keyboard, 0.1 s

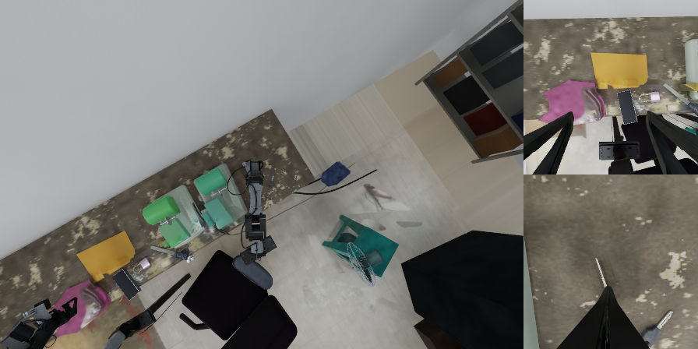R -51 1380 193, -12 95 28, 89 -2 45, 0. L -885 1104 -440, -22 89 40, 87 0 49, 98. Camera 1419, 0 99 14, 100 0 0

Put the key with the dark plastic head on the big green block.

R> d1 f3 s2 k1
